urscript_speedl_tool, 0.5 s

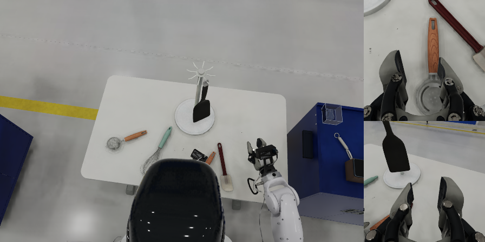R 292 1033 367, -29 14 95, 96 0 29, 38. L 87 1222 327, 42 63 66, 84 1 -54, 48. Camera 1292, 0 91 41, 100 0 0

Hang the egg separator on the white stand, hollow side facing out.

speedl(in_tool([-0.008, 0.015, -0.006, -0.02, -0.06, -0.01]), a=5) # right
rq_move(169) # right
speedl(in_tool([0.002, 0.028, 0.013, -0.02, -0.02, 0.01]), a=5) # left
rq_move(149) # left
